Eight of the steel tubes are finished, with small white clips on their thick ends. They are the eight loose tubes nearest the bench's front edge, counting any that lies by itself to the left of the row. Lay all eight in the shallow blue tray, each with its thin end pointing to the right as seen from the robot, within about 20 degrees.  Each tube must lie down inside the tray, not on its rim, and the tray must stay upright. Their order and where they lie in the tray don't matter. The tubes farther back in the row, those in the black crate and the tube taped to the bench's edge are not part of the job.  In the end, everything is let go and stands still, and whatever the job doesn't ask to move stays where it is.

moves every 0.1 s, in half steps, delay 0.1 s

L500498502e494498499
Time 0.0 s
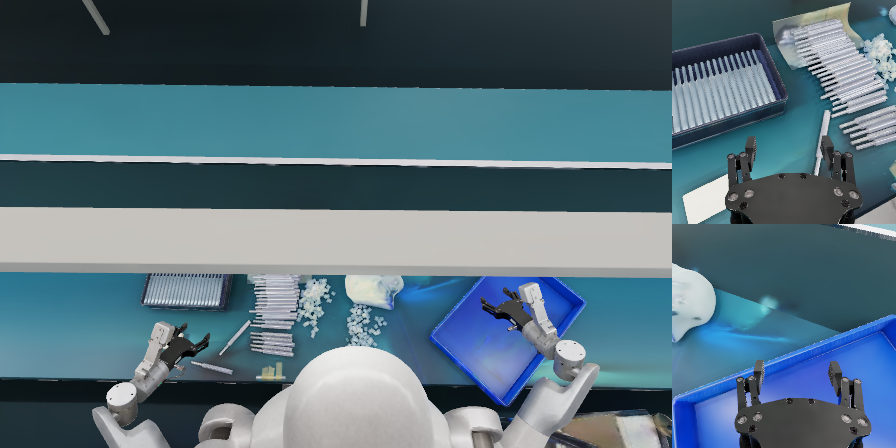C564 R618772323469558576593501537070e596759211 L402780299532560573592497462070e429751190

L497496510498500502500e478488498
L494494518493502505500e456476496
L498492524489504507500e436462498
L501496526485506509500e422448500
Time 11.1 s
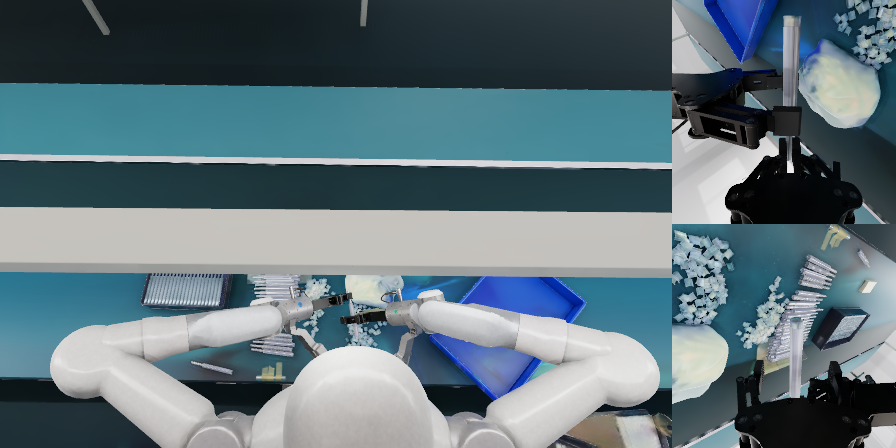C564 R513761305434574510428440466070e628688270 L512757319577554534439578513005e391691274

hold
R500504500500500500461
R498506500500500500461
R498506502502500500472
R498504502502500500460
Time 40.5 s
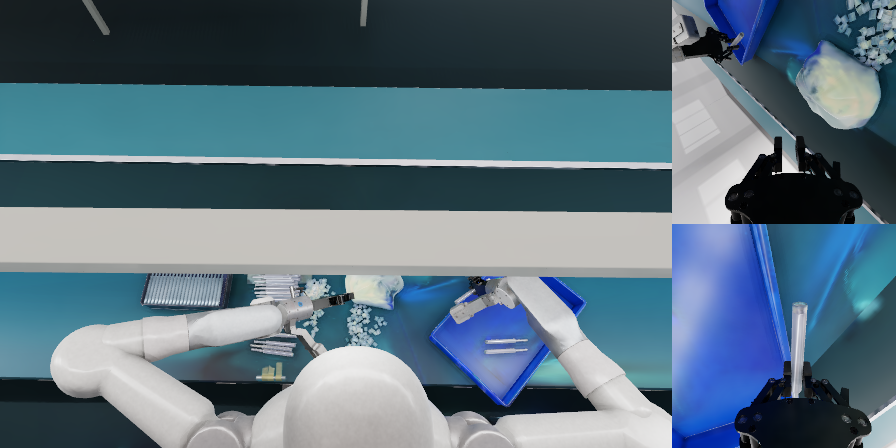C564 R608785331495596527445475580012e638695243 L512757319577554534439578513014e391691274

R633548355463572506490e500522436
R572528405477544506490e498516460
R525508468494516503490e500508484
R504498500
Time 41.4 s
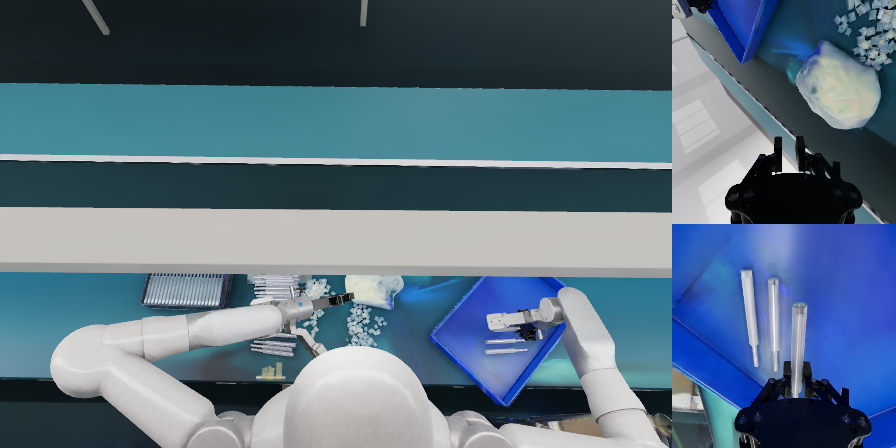C564 R641796303500600500495500600012e638700229 L512757319577554534439578513014e391691274

L450540541481468506500e497502494
L420560552473454509500e493502489
L392582551467442513500e491504487
L369598541460434518500e491504485
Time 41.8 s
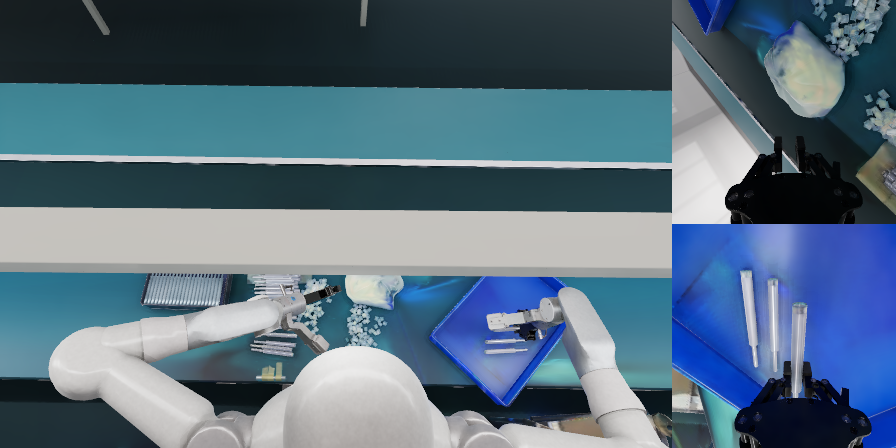C564 R641796303500600500495500600012e638700229 L500767327564564543436575484014e390691273

L351608519454430519500e491504485
L340612490448428521500e490502483
L337608459445428523500e490502483
L348594434445430523500e492504483
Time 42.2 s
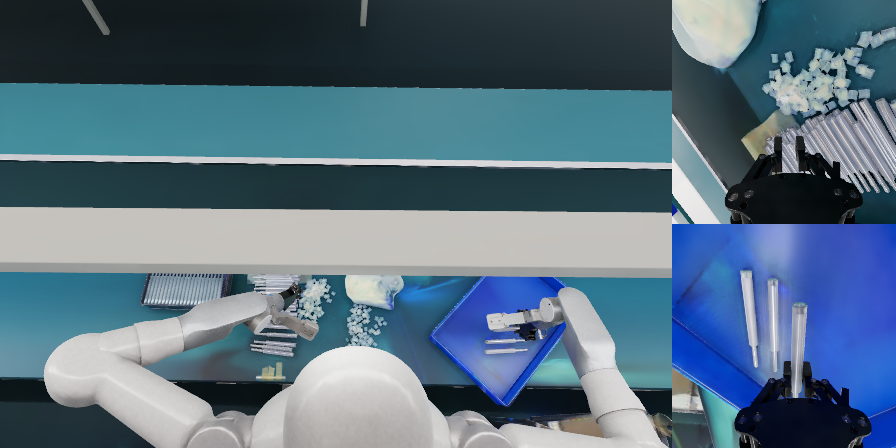C564 R641796303500600500495500600012e638700229 L474786329535584542446555436014e389692271

L366580414446436521500e491504485
L389560406450444519500e493504487
L413542411458454516500e493502487
L441528428469466511500e495502489
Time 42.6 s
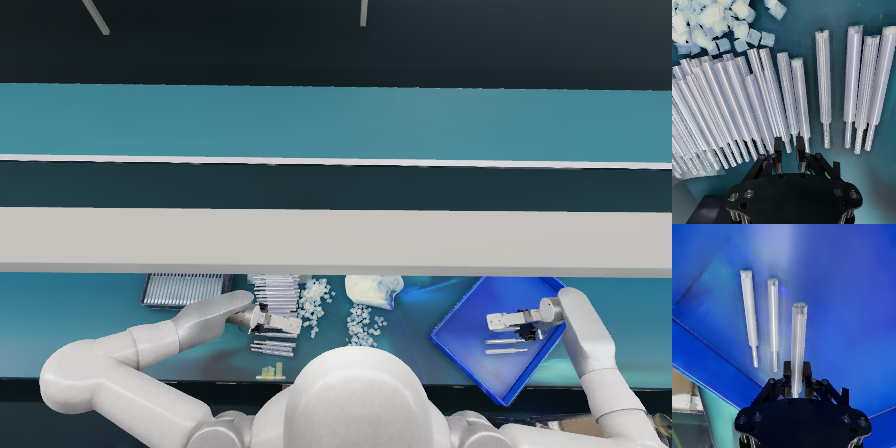C564 R641796303500600500495500600012e638700229 L446803312506599515479516403014e387693268

L466514456481480506500e497500494
L486504482494492503500e498500496
L494500495
hold
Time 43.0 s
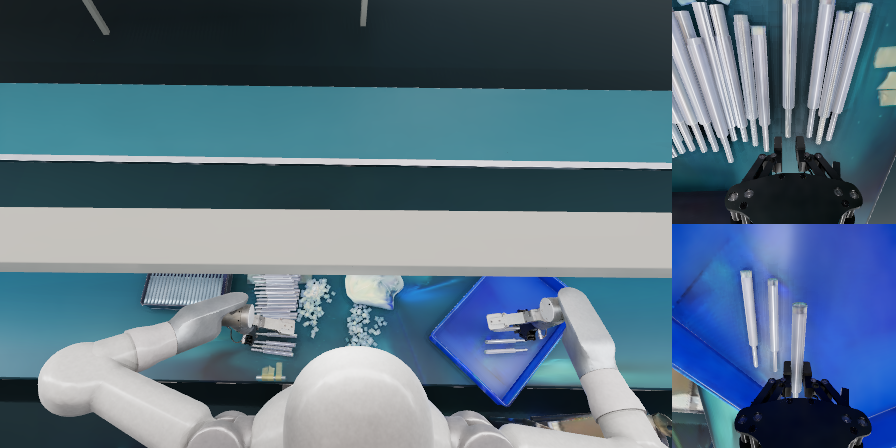C564 R641796303500600500495500600012e638700229 L438807302500600500495500400014e387693267

hold
hold
R500512500 L502504500
R500524500 L506506501
R500530496 L508508499
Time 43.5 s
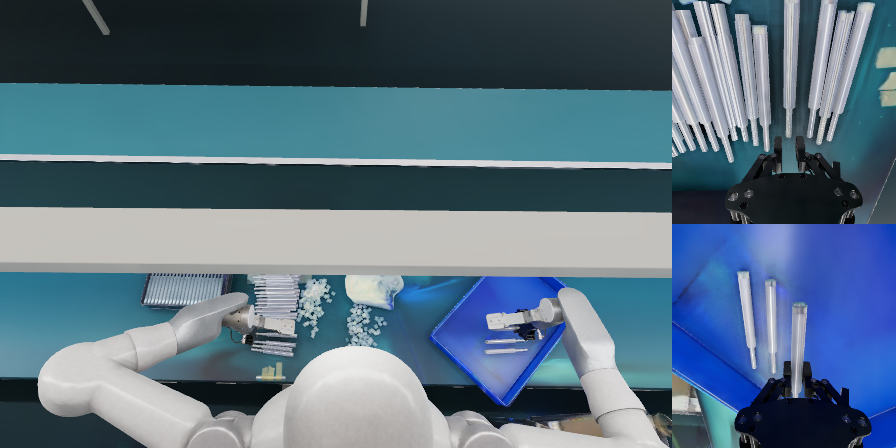C564 R641797303500600501495499600012e638700230 L438807302500600501495501400014e387693267

R502532496 L508508499
R502532496 L510508499
R502530496 L510508499
R500530496 L510514499
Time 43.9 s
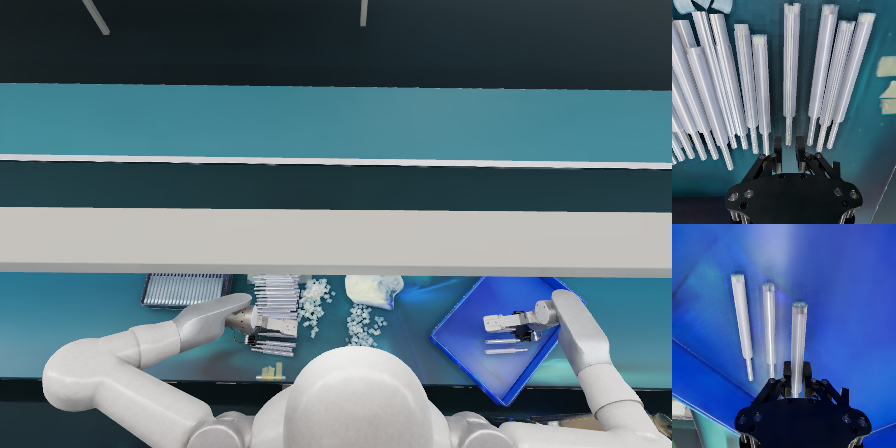C564 R641803303500600501495499600012e638699233 L440809302500600501495501400014e388694269

R500530496 L508518497
R502524496 L504516496
R502518496 L502512498e509494515
R502514498 L502508500e509492515
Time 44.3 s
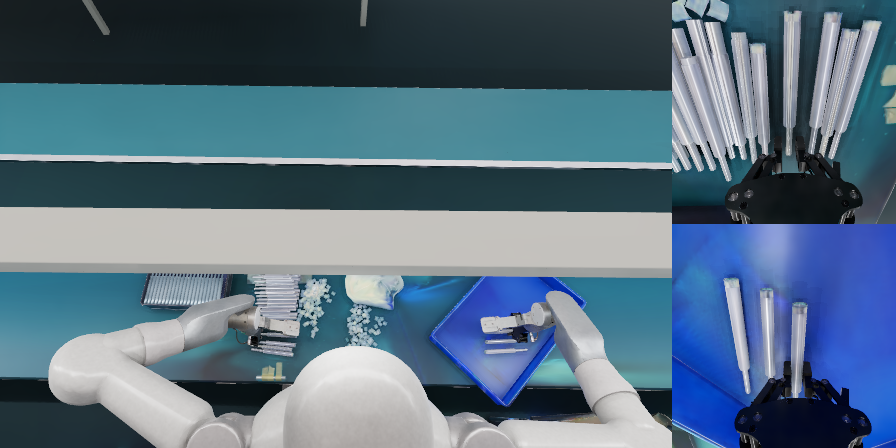C564 R641808303500600501495499600012e638698236 L441811302499600501495501400014e389695271

R502510496 L500506502
R502506498498500500514 L502504500500500500486
R500502498498500500510e499492508 L502504498498500500486
R500502498500500500508 L500502498498500500494
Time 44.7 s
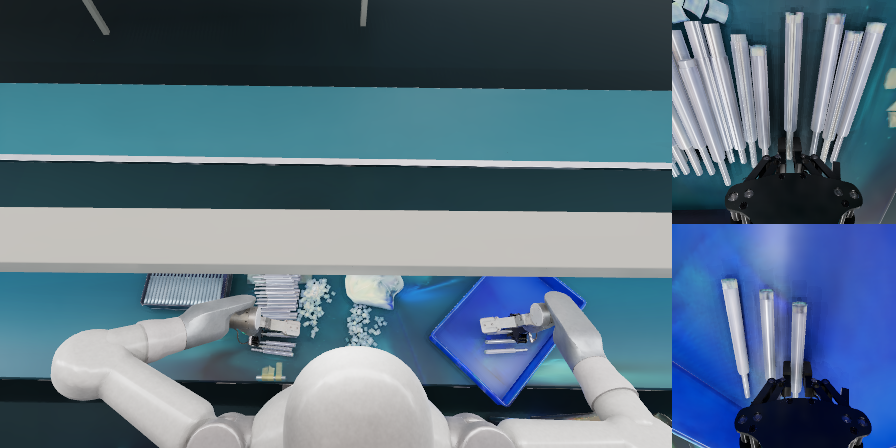C564 R641810303499600500495500600016e638698238 L441812302499600500495500400006e390695273

R501496506 L500502500500500498495
R500488504 L500496500500500498495
R500484498 L500492498500500500495
R500480502 L502482500
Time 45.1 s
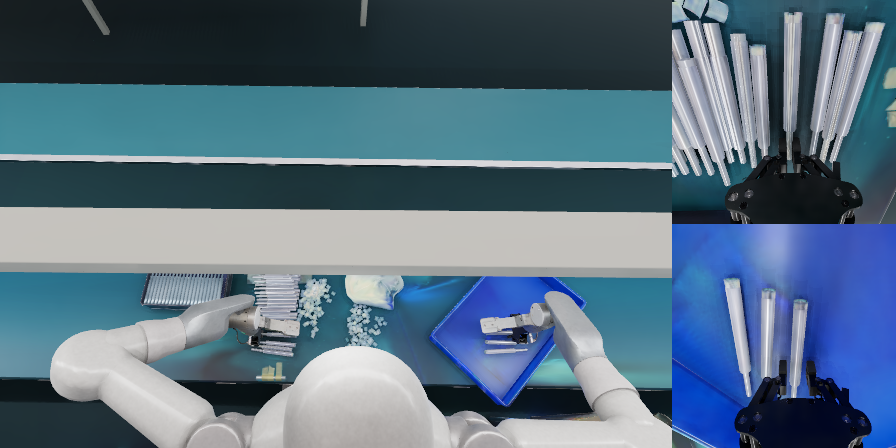C564 R641809303500600500495500600021e638698237 L441812302500600500495500400005e389694272

R500478504 L500476500
R500474504500500500520 L500474502
R500470504500500500520 L500476500
R499478506502500500514 L500484500
